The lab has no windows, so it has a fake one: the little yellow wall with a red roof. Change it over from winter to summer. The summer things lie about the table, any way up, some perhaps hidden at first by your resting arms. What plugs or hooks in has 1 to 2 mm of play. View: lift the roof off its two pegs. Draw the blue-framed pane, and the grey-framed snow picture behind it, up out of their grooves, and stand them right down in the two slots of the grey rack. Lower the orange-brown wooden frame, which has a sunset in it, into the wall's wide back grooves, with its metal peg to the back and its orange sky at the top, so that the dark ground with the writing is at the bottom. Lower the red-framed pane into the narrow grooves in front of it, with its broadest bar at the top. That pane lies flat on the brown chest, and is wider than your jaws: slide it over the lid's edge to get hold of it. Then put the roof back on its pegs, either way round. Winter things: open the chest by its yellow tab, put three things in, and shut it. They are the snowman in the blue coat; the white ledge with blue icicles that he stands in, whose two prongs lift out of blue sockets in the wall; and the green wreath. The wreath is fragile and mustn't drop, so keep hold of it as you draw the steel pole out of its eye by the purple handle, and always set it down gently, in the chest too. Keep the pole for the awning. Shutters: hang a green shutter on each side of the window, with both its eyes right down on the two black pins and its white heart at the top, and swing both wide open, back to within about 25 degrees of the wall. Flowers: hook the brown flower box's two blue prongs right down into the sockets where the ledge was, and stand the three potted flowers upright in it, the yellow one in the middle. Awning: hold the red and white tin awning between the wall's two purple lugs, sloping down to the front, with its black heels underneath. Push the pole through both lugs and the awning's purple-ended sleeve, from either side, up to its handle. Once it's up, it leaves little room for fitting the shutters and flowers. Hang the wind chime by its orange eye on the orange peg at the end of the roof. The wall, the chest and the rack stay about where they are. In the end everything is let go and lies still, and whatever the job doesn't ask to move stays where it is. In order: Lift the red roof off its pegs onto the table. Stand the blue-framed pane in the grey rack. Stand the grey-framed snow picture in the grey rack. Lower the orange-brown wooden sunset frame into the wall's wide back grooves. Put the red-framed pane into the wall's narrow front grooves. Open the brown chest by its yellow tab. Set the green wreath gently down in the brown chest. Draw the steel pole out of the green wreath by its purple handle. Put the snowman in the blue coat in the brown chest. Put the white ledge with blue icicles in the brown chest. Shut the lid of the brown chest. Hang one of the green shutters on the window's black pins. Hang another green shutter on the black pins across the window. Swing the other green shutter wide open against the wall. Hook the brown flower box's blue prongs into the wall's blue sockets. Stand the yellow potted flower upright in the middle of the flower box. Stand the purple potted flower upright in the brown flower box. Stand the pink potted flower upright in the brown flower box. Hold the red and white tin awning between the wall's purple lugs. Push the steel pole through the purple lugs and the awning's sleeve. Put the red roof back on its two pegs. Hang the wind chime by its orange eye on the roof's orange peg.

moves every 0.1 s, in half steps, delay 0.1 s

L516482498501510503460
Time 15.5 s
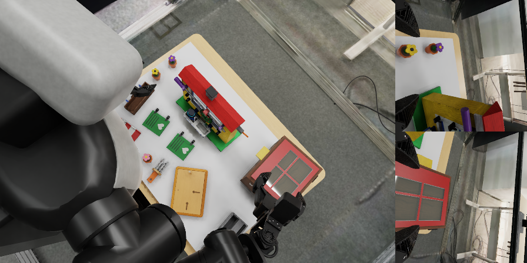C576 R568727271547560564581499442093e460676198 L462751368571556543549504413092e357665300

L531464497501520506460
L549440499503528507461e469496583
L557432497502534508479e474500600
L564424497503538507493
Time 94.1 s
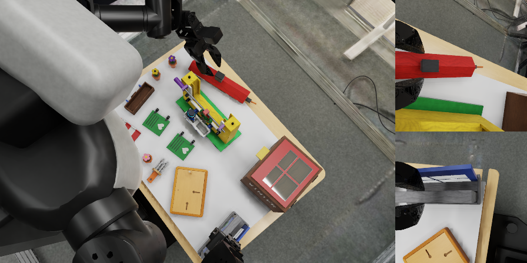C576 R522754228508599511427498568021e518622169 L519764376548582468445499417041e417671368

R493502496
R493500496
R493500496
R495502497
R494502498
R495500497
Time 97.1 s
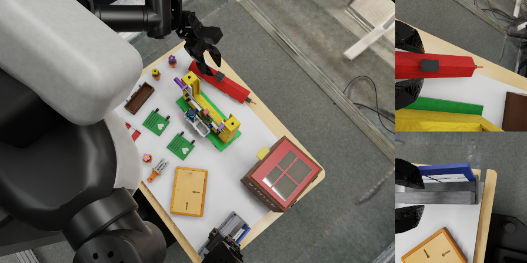C576 R521754227507599511427498568028e516622168 L519764376548582468445499417041e414671368

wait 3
R498482499 L476494503493494496500
R497464498 L452490507487486494500
R503458499 L429494513484480494500
R504458498 L428490510483480493500
R504468498 L438492509486484496500
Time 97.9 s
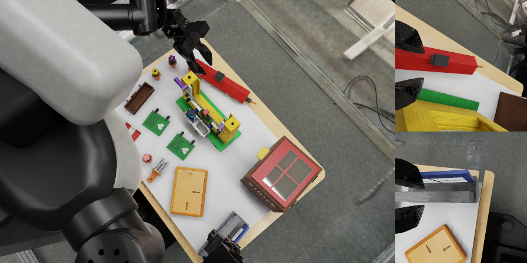C576 R520747226506599511426498568028e510621165 L508761377556575465455492411041e403671368

R504484501e495490497 L440490511486484496500
R503496499e506494502 L436486510483480493500
L439494512486482496500
L438494507486484496500
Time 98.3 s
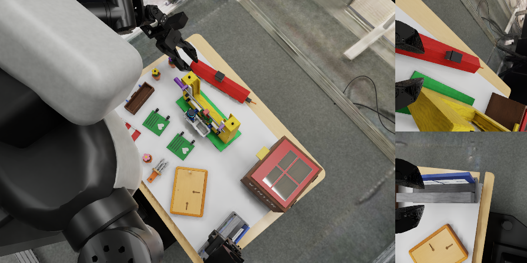C576 R520745226507599511427498568028e507620163 L496759379563569464466483408041e389670367

L435488504483480493500
L442494507488484497500
L453496488492488497482
L460492471492486497482
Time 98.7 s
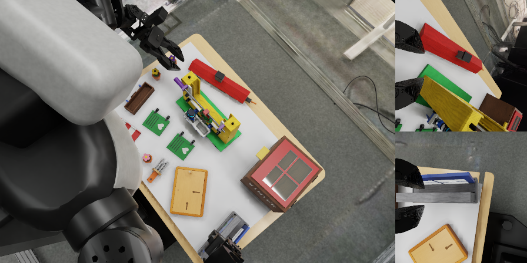C576 R520745226507599511427498568028e507620163 L486757378570563466476476406037e378668364

L467502445497488501487
L485504432502492501495
L495498439
L499500440502498501500
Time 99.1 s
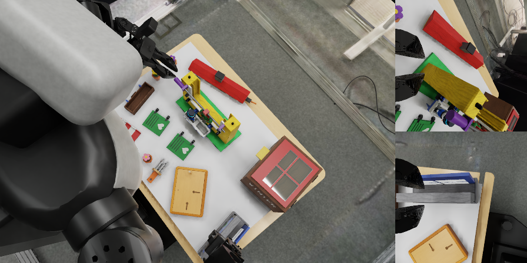C576 R520745226507599511427498568028e507620163 L481757367572563470482475405024e369666359

L504502436506496502500
L506502420504498501500
L501502445
L502502446502500501500
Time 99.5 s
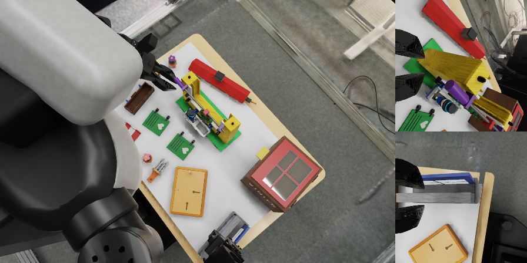C576 R520745226507599511427498568028e507620163 L482757355572564473484478404023e366667354

L502504439505496503500
L504502414503498502500
L502502446
L504500447500498500500
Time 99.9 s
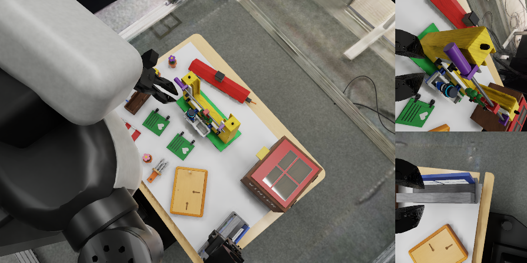C576 R521745226507599511427498568028e507620163 L482758344571567477486481403023e364668349

L504504440505496503500
L503504413503498502500
L503500445
L502502446499500502500
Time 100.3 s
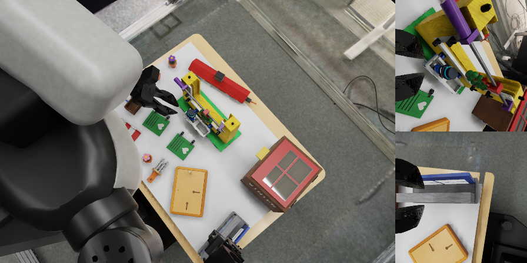C576 R521745226507599511427498568028e507620163 L483759333571568481488485402023e364670343

L504504440505498503500
L505500417503498502500
L503500445
L504500447500498500500
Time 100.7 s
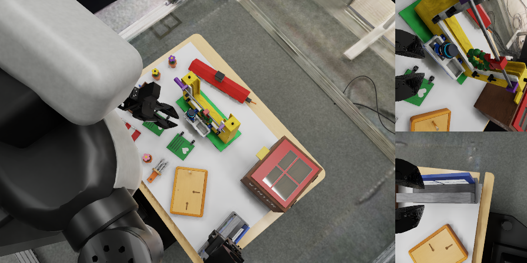C576 R521745226507599511427498568028e507620163 L484760322570570484490487401023e364673337

L504502440506496502500
L503502413503498502500
L503500445
L502500446502498501500
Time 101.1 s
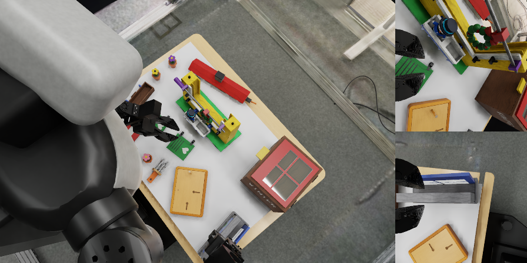C576 R521745226507599511427498568028e507620163 L484760311569571488492491401023e365675330

L504504440506496502500
L503502413501498503500
L499502447
L503502449502498501500
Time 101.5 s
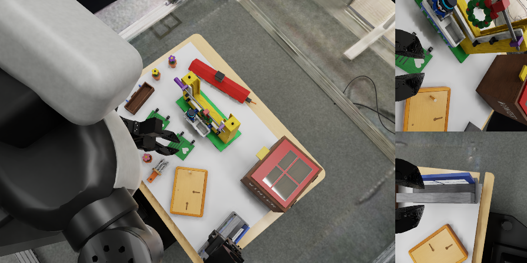C576 R521745226507599511427498568028e507620163 L485761299569572491494494400023e367676323

L502506446506496502500
L501502431
L499502447501500503500
L501502469
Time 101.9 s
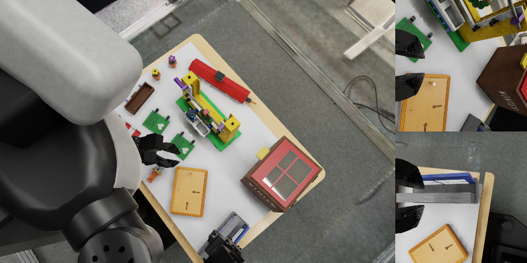C576 R521745226507599511427498568028e507620163 L486761290568573496496498400023e369677317

L502500472
L501502477502498501500
L501502474
L499502476502500501500
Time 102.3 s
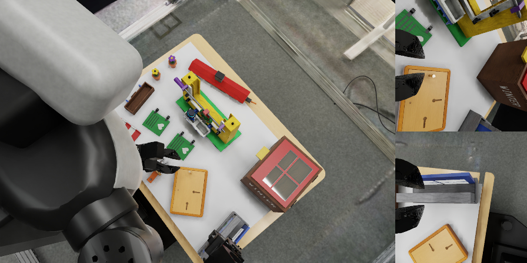C576 R521745226507599511427498568028e507620163 L486762286567574497497498400023e370678314

L499502480
L499500480e508504503
L499500483e508506506
L503500485503500499500
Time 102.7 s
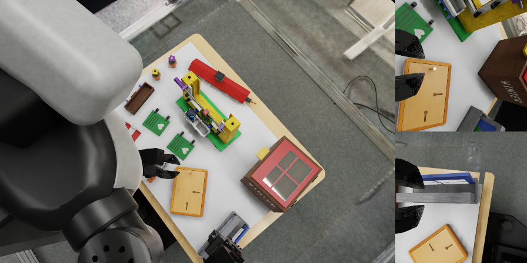C576 R521745226507599511427498568028e507620163 L486762282567574497497499400023e371678312

L502500489
L503498492
hold
hold
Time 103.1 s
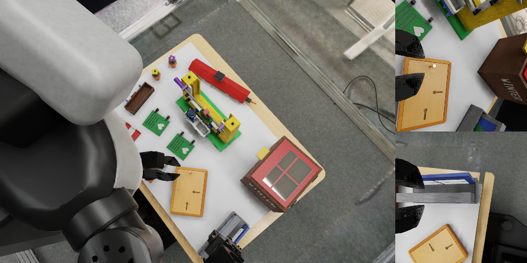C576 R521745226507599511427498568028e507620163 L486762281567574498497500400023e373679312

hold
L518516498499500502500
L530530498
L532528502497500501500
L524524504
L521520504
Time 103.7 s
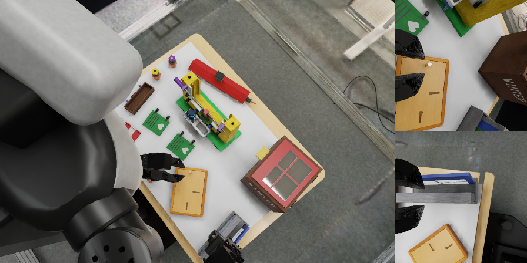C576 R521745226507599511427498568028e507620163 L491767281566575497497499400023e377681311

L518518502e528512516
L513514502e524512521
L512512503
L507510500
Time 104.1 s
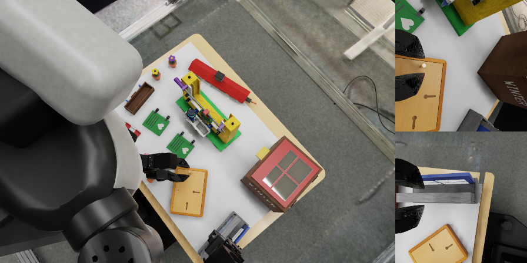C576 R521745226507599511427498568028e507620163 L494770281566575497497499400023e382683313

L508508498
L509508497
L508508498e518508517
L506504499499500502493e515506517
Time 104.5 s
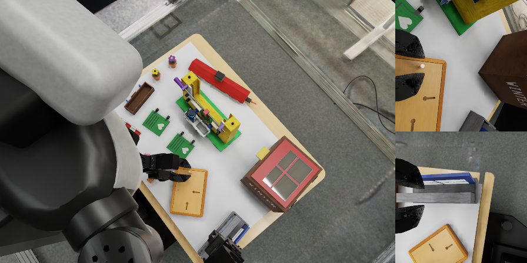C576 R521745226507599511427498568028e507620163 L495772280566575497498498400023e383683314

L503502502502502501493
L500500500500500500495
hold
hold
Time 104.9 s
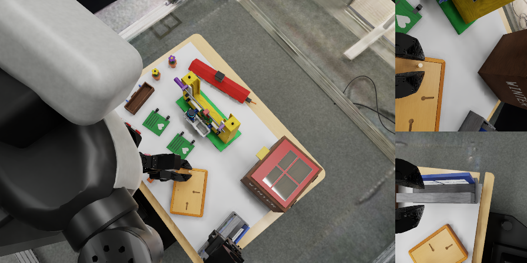C576 R521745226507599511427498568028e507620163 L496772281566575497497498400017e385684315

hold
hold
L497502501500500500483
L497502501500500500483
L497502501502500501491
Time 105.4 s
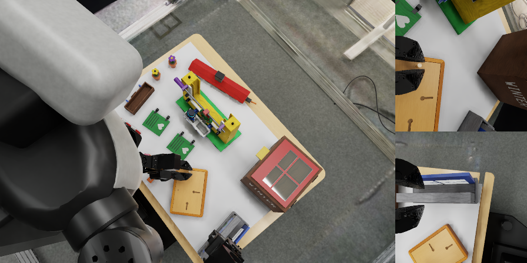C576 R521745226507599511427498568028e507620163 L496772281566575497498498400006e385684315

L497502501502500501495
L497502501500500500495
L497502501500500500495
hold
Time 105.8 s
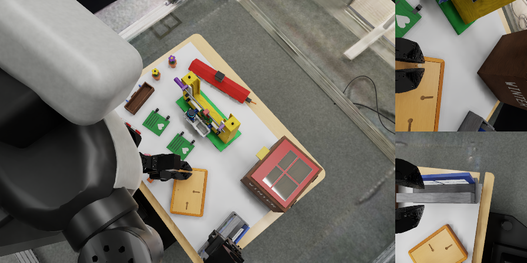C576 R521745226507599511427498568028e507619163 L496772281567575497498498400006e384684315

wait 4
R496490517506500509500 L500476500
R492478533512502515500 L500448500
R498468547518504519500 L498432499498504496495
R497462558522506524500 L492434502494510494495
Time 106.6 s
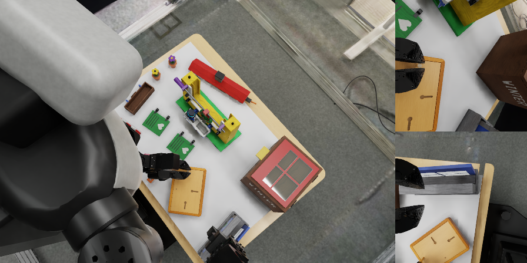C576 R517741232495598519428483568028e508619164 L495765281566575497496499400006e381683318

R503460560522506524500 L468448501492520494495
R502462562523504523500 L456454502492528494495
R501464560523504523500e533492515 L443460506492534494495
R498464561522504524500e538490518 L444456508491534492495
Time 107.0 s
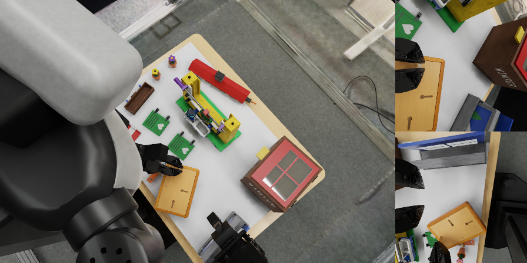C576 R515732246478591536436458565028e512619165 L485756281566572479477493403006e374679330

R499482531510502514500 L470472509497520493495
R497484529512502515500 L476468511496522495495
R491472549521504523500 L469452511490532493495
R494470559521504526519 L484444538493530493495
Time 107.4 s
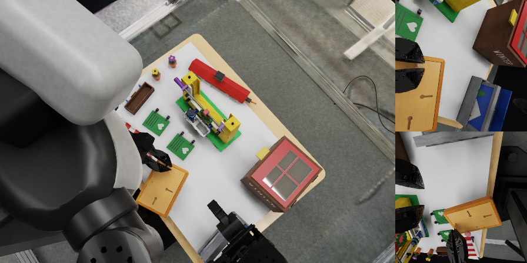C576 R513727255465581547446442560028e518618169 L477749283562569462458489410006e369673345

R494472559521504526519 L504440548493528493495
R497480548519504522514 L531440554496520492495
R496486538515504517505 L544450556499512494495
R494486537513502516500 L550450550499510494495
